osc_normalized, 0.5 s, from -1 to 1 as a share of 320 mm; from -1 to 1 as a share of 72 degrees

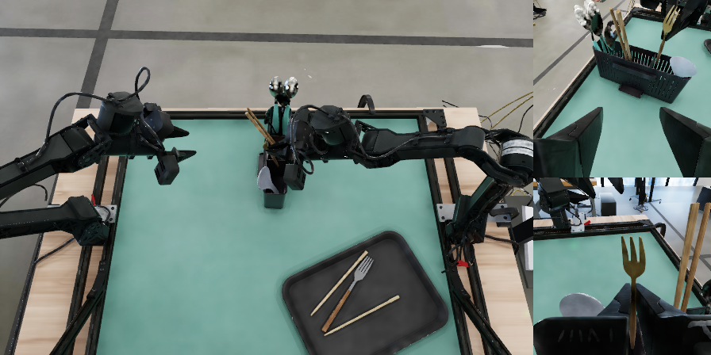R 156 13 190, 19 88 -43, 98 -20 3, 4. L 156 206 221, 30 -75 -58, -93 -38 1, 50. Camera -298 21 1016, 42 0 -91, 0 -100 -1

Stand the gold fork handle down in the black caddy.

[-0.003, -0.003, -0.088, 0.000, 0.000, 0.000, 1.00, 0.000, 0.000, 0.000, 0.000, 0.000, 0.000, -0.26]
